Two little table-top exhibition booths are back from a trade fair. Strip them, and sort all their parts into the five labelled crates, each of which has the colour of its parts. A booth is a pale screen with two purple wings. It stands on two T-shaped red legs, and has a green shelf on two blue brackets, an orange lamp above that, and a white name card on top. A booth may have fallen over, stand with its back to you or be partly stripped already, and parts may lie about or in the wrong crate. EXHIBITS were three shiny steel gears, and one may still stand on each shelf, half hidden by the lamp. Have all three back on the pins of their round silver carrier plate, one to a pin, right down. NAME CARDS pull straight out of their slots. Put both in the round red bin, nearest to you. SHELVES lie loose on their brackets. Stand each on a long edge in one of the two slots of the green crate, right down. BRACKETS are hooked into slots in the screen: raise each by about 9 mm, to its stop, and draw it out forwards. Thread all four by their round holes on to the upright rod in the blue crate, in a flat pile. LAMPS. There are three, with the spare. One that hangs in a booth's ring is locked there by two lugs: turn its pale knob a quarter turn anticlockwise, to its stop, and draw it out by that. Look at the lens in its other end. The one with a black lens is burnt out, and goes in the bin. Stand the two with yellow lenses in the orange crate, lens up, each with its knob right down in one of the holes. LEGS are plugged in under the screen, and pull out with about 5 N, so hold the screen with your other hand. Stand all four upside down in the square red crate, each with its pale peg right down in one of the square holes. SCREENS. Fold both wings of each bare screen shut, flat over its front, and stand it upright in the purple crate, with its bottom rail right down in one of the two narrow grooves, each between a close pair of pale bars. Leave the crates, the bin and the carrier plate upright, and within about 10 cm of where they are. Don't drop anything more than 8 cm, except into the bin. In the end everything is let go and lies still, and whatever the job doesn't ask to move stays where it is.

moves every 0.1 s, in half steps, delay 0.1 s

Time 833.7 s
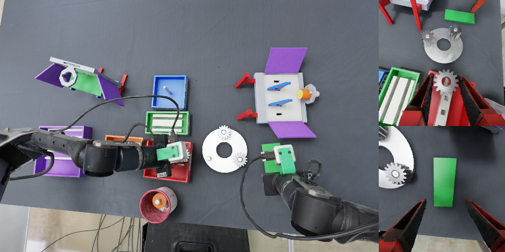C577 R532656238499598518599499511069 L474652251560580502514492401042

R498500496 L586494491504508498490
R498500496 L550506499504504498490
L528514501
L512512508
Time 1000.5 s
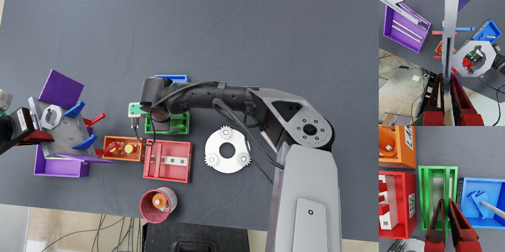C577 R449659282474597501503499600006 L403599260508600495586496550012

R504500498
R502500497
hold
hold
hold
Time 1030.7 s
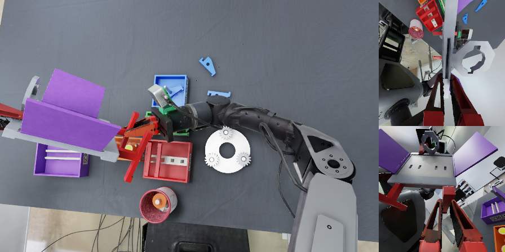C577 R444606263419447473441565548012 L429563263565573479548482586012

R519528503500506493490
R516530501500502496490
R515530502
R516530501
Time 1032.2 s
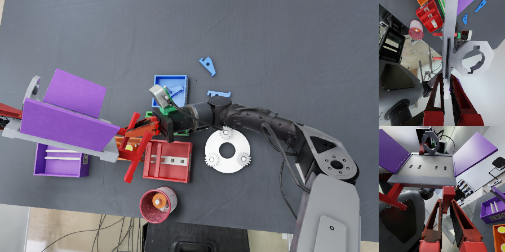C577 R445606263419448473442566548012 L429563263565573479548482586012

R524528503503506488490
R521532504504504490490
R517534504503502495490
R517534504503504495490
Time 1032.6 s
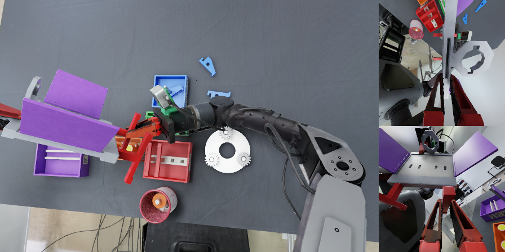C577 R445606263419449472442566548012 L429563263565573480548481586012

R518534502500506493490
R519532500500506493490
R519532500500506493490
R518532502500506493490
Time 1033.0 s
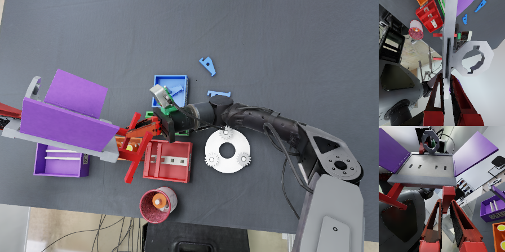C577 R445606263418449473442566548012 L429563263565573480548481586012

R518532502502506494490
R518532502502506494490
R518532502502506494490
R518532502502506494490
R518532502500506493490
R521534504501504491490
R526534504503502488490
R525534502500504488490
R523534501496508488490
R520534498496510491490
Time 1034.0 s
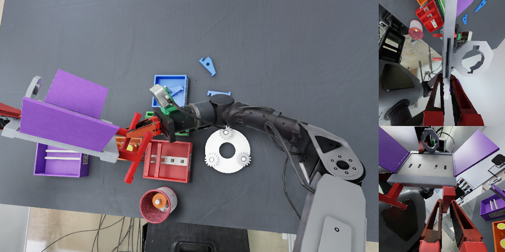C577 R446606262417451472444568548012 L429563263565573480548482586012

R517534499498510496490
R517534504500506496490
R517532506502504494490
R517532506503504492490
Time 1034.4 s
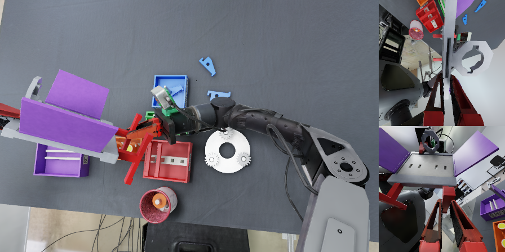C577 R446606262418450473444567548012 L429563263565573480548481586012

R517532506503504492490
R517532506503504492490
R516532505503504492490
R517532504500506493490
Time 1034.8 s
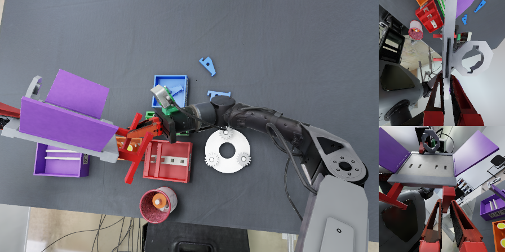C577 R446606263418450472443567548012 L429563264565573480548481586012

R517532504500506493490
R517532504500506493490
R517532504500506493490
R519534500496508491490
R522536500493510488490
R524536503497506486490
R525536509502504485490
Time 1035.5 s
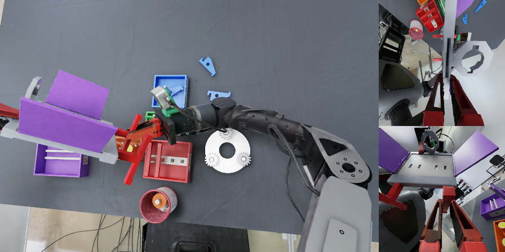C577 R446605262417451474444569546012 L429563263565573479548482586012

R520534510506502487490
R517536511507502493490
R516538508503506495490
R515538502497510493490
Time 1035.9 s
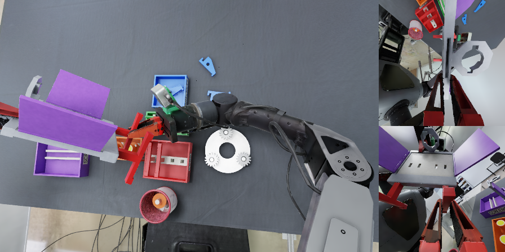C577 R447606263417452471444568547012 L429563264565573480548481586012

R516538501495510492490
R519538503498508492490
R520536506500508493490
R520536506498508492490
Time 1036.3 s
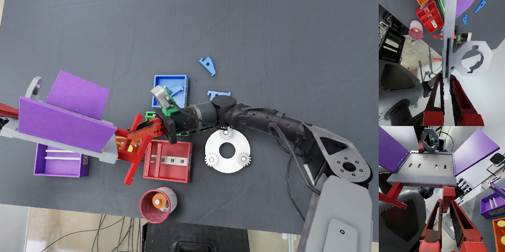C577 R446606262417452472445569547012 L429563264565573480548481586012

R520536506498508492490
R520536506500508493490
R520536506500506493490
R520538506498506492490
R521536508502504489490
R520536510505502489490
R521534508502504485490
R520534506498508485490
R521536504496512488490
